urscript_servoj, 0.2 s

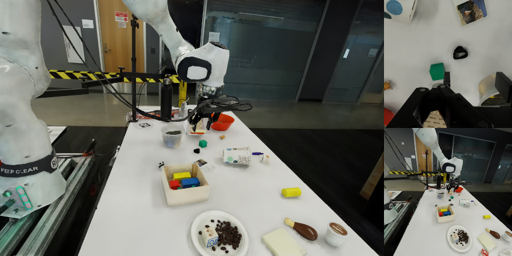R joints 3 13 15 -125 16 141 -96, 533 212 139, -2 24 -97, -98 -21 -3, 62. Camera 351 -505 463, 18 90 -40, 98 -16 9
servoj([0.0523, 0.2298, 0.2647, -2.1811, 0.2711, 2.4605, -1.6715])
rq_move(77)

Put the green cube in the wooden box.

servoj([0.1112, 0.3323, 0.2517, -2.0366, 0.1862, 2.3991, -1.5485])
rq_move(76)
